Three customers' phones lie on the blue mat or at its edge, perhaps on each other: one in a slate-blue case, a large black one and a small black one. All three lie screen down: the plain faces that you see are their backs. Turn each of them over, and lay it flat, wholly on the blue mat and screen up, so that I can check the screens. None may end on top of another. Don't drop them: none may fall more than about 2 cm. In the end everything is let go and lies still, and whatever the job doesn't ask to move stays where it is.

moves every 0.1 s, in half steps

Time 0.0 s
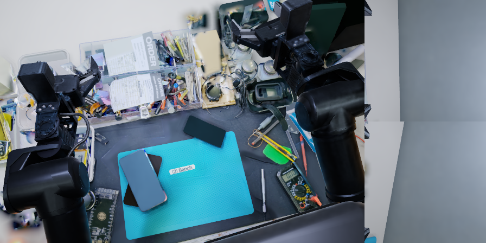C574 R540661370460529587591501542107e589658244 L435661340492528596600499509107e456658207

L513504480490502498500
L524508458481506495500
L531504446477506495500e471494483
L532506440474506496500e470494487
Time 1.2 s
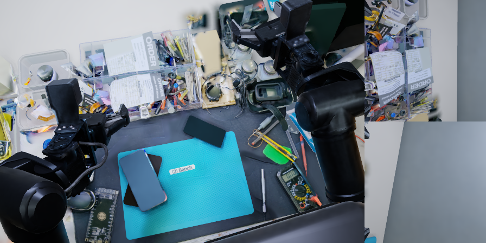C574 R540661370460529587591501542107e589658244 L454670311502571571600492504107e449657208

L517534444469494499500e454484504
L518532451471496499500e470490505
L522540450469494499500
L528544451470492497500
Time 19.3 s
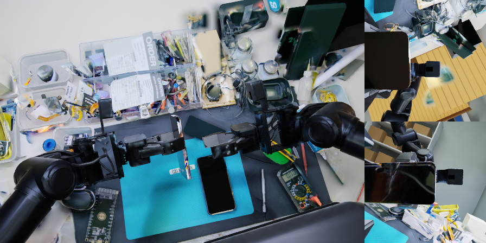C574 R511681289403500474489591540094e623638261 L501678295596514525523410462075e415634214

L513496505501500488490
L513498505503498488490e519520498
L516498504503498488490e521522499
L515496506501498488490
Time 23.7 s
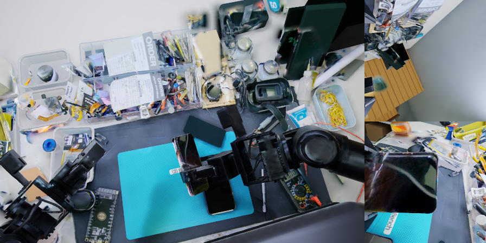C574 R505697276427568492561570536075e621642257 L457670292565499576532409472094e404618185

R479516477499506469490 L497498497
R480518481499506467490
R480520481501508467490
R480522481501508469490
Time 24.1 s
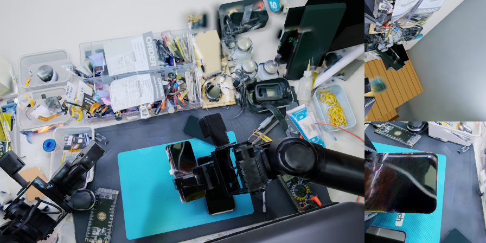C574 R502702273447585496580551531075e611647256 L457669292565500576532409473094e404617185

R480522479499508469490
R479524483499508467490
R480524481499508467490
R481526483499508467490
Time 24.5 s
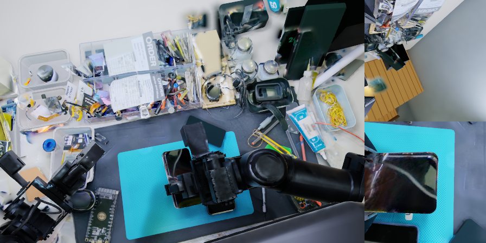C574 R500708269471596499592528525075e598653256 L457669292565500576532409473094e404617185

R483526486499506467490
R486528491502508466490
R488528491502508466490
R488532491499504479490e460482558
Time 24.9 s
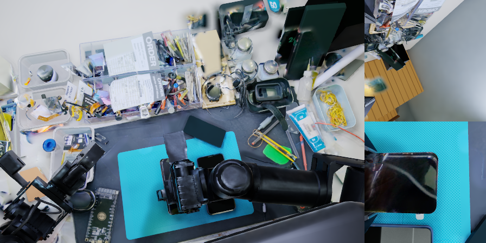C574 R498715266494600498598506519075e586654258 L457669292565500576532409473094e404617185

R496530509505498489490
R500528508504500493490
R496522499501500494490
R498512500e490488526
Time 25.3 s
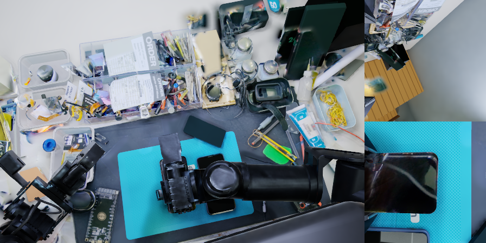C574 R498720266500600499598501519075e582653262 L457669292565500576532409473094e404617185

R498508501e497484532
R502512511
R503514507
R501516502
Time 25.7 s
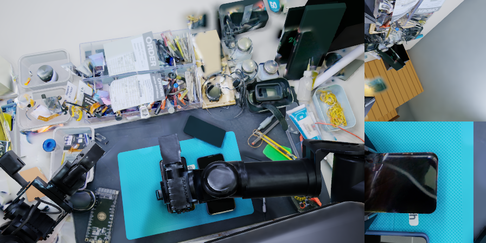C574 R498722266500600499598500519075e582651265 L457669292565500576532409473094e404617185

R500514502e495490519
R500510500e496486526
R502502509
R502500509
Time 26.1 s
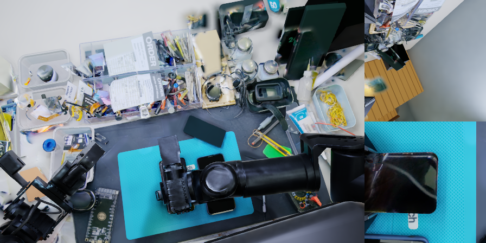C574 R498724266500600499598500519075e581650268 L457669292565500576532409473094e404617185

R501500504
hold
hold
R501500502500500500515
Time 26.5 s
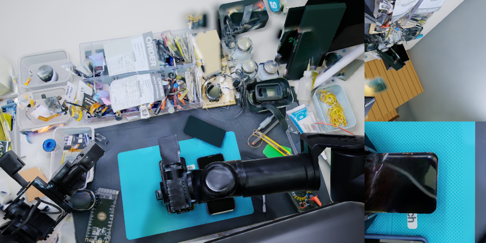C574 R498724266500600500598500519075e581649268 L457669292565500576532409473094e404617185

R501500502500500500515
R502500500500500500513
hold
hold
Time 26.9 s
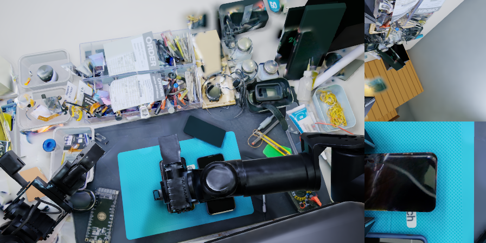C574 R498724267500600500598500519089e581649269 L457669292565500576532409473094e404617185

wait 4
R500484500
R500466500
R501446513502496500500
R504436526502490500500e509468549
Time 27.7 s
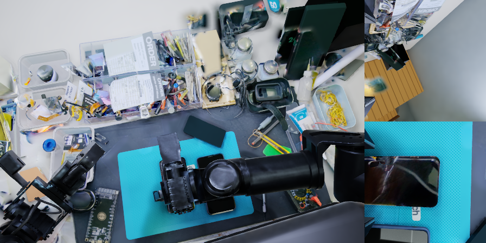C574 R499716266500600499598500522089e583648271 L457669292565500576532409473094e404617185

R508440545501476502500e508450572
R515450561504464501500
R518460572504464499496
R518466574504466499500
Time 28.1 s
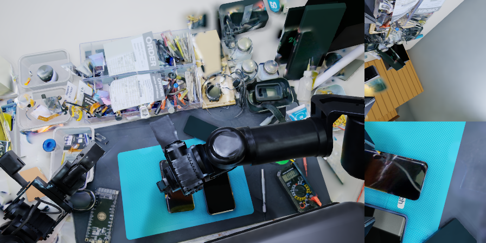C574 R501707276500600498589501545088e584638284 L457669292565500576532409473094e404617185

R521474577504466499494e496424571
R521480577504464501500e492418568
R527484588509462498495
R525488586507464497500
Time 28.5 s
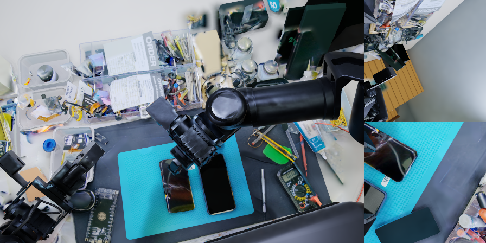C574 R506704289499600498573501568081e582625295 L457669292565500576532409473094e404617185

R523496579504466499500
R518500572502468499500
R511500548502480499500
R507502541502484499500
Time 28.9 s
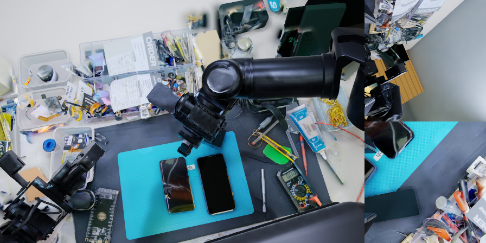C574 R510704301500600499558501581080e579618299 L457669292565500576532409473094e404617185

R510508535502480500500
R510506537502482500500
R506504528500486498500
R502500519502492499500
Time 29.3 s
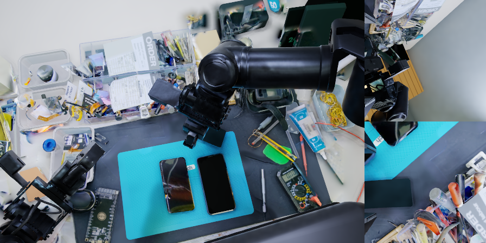C574 R512705307500600499548501588080e576616300 L457669292565500576532409473094e404617185

R501502515502494500500
R503506513
R505508515502496499500
R503508513500494498500
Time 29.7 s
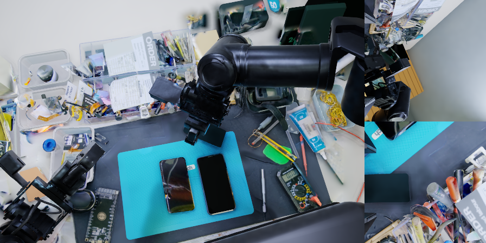C574 R512707309500600499545501589080e576615300 L457669292565500576532409473094e404617185

R503506513500494500500
R503504515502494500500
R504502509
R501500504
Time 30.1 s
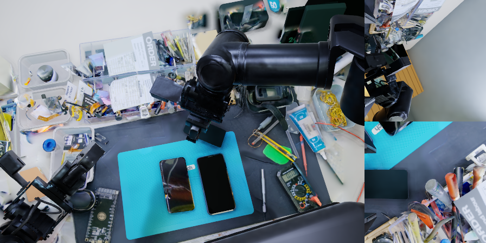C574 R513708311499600500542501591080e575614300 L457669292565500576532409473094e404617185

Re495490505
Re495490505
R499500504
hold
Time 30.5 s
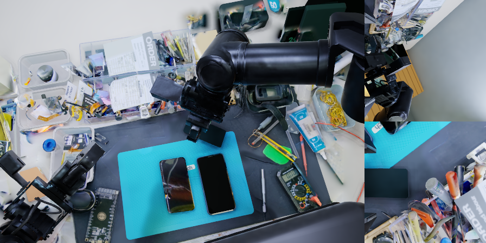C574 R513708311500600500542500591080e574614301 L457669292565500576532409473094e404617185

hold
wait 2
R502524500500502500494
R504550499500502500494
R508562494499502498493
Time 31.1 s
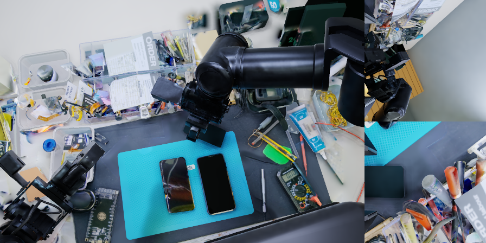C574 R513714312499600500543500590075e573615300 L457669292565500576532409473094e404617185

R506562491
R503550495
R503538495
R503520497500500500463
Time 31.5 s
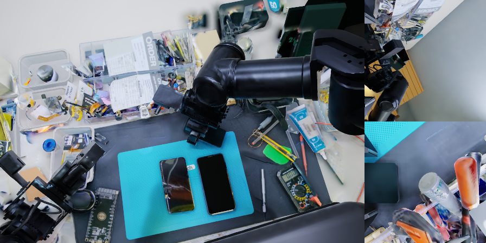C574 R513722311500600500543500590067e570619297 L457669292565500576532409473094e404617185

R503508497500500500463
R502502499500500500474
R504502499500500500480
R504502499500500500480
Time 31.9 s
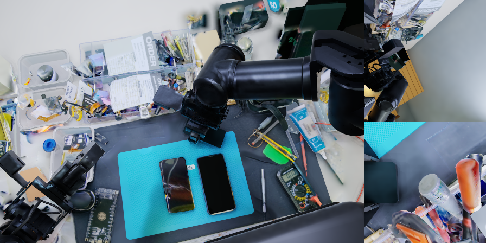C574 R513723311499600500543500590056e570619297 L457669292565500576532409473094e404617185

R504502501500500498480
hold
hold
R502486499
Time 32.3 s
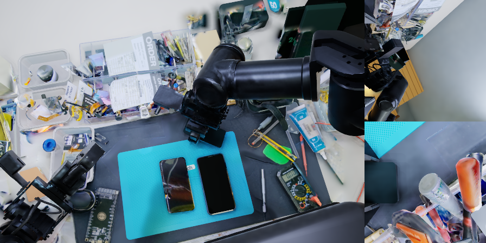C574 R513722311500600500543500590056e571619298 L457669292565500576532409473094e404617185

R502472499
R496456501495502513490
R493448504492504527490
R499448506488506534490e591492505
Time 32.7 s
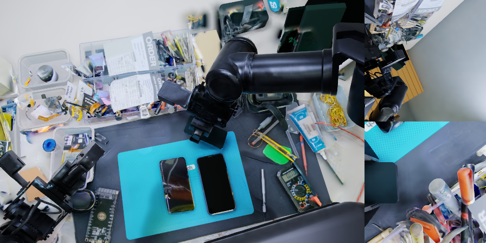C574 R513715309489599495544510589056e580617299 L457669292565500576532409473094e404617185

R499450504487506536490e591496497
R497454495485506538490
R499456494485506538490
R501454494486506536490
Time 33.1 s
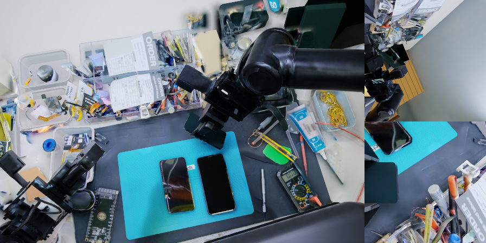C574 R512706308462591484541532585056e598616297 L457669292565500576532409473094e404617185

R501454494486506536490
R498456491487506536490 L513506489502506500500
R500458490487508536490 L526510477504514501500
R499458487486506536490 L544516471503522503500
